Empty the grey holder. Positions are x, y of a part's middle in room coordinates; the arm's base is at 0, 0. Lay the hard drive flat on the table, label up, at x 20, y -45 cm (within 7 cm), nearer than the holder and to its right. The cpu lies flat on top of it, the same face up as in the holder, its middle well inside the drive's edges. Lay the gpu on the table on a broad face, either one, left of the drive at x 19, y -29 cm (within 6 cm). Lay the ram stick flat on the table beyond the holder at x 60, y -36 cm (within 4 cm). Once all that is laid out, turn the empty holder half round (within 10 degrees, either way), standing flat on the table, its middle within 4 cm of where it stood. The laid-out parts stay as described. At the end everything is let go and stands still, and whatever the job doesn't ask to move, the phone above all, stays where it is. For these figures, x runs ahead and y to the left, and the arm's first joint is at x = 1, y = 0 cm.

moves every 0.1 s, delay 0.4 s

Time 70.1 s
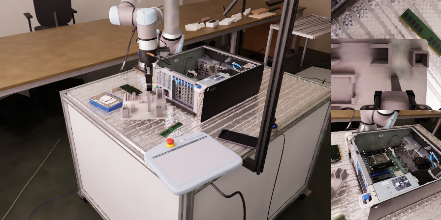C530 R477649547500600500494500400031

R497511508500534500490
R508518515501523500490
R517523520501515500490
R517528518500508500490
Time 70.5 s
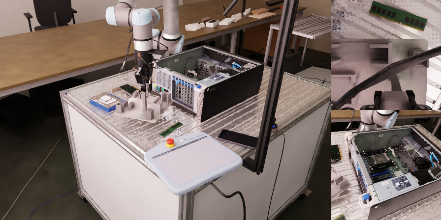C530 R473649546500600500450500413031

R514533514500504500490
R509530509
R505526506
R503520504
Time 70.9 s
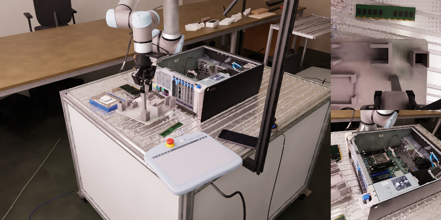C530 R475654549500600500437500422031

R502513503
R501508502
R501505502
R501504501
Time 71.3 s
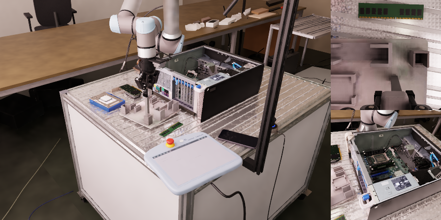C530 R477659551500600499437499423031

R501504501
R501503501
R501502501
hold
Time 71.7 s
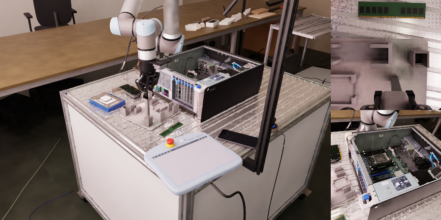C530 R477661551500600499437499423031

hold
hold
hold
R500500501500500500516
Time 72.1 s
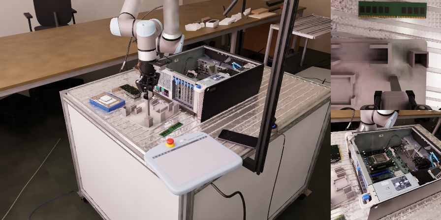C530 R477661551500600500436500423031

R500500500500500500516
R500497500500500500525
R500494500500500500525
R499480500500500500524
R499467499500500500513
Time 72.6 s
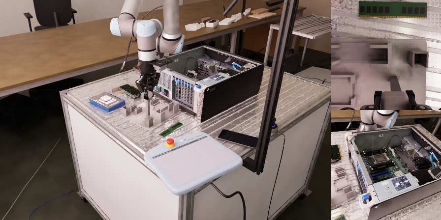C530 R477661551500600500436500423033

R499450498500500500511
R499439498499500500510
R499438499499500500510
R499440499499500500509
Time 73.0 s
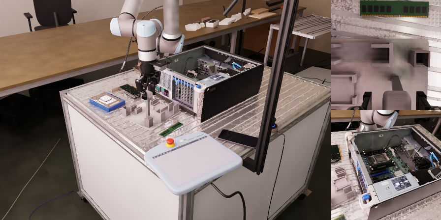C530 R477660552500600501436501423056

R499454499
R499468499
R499480499
R499488499
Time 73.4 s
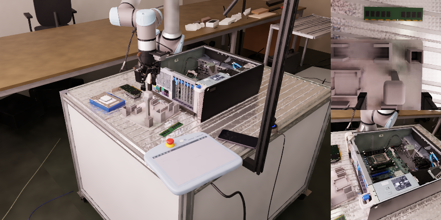C530 R477647551500600501436501423066

R499492499
R499495499
R499497499
hold
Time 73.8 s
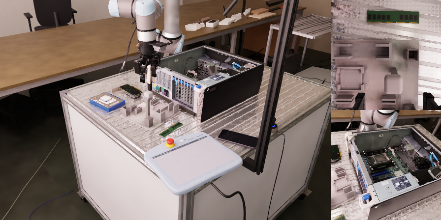C530 R477640551500600501436501423069

hold
hold
hold
hold
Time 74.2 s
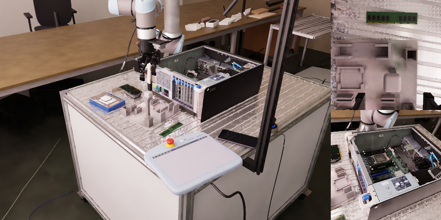C530 R477639551500600500436500423069

hold
R501502501
R501502501
R501502501
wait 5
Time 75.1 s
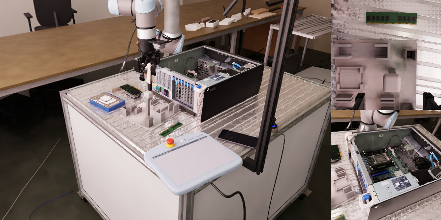C530 R477639551500600500436500423069

hold
hold
hold
hold
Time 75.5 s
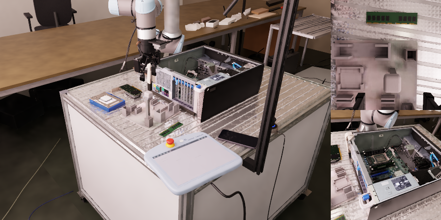C530 R477639551500600500436500423069

hold
hold
hold
hold
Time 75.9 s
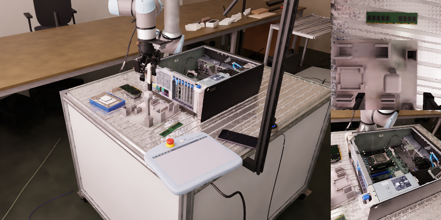C530 R477639551500600500436500423069

hold
hold
hold
hold
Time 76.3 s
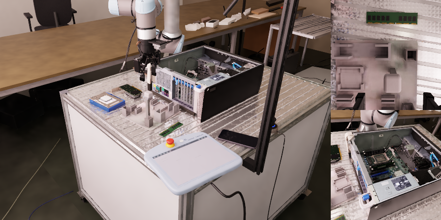C530 R477639551500600500436500423069

done
